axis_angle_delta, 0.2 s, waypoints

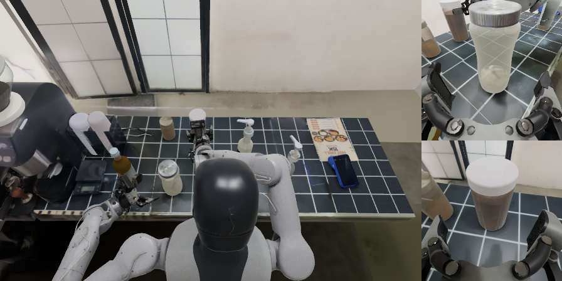R 606 83 149, 96 17 -24, 17 -99 0, 121. L 293 279 152, 64 -76 -8, -77 -64 0, 121. Camera -135 33 1117, 57 -1 -82, 0 -100 1

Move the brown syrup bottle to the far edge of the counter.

right position: 2.0 0.5 -1.0
left position: 0.0 0.0 0.0; rotation: 0.90 -0.07 -0.43 0.1
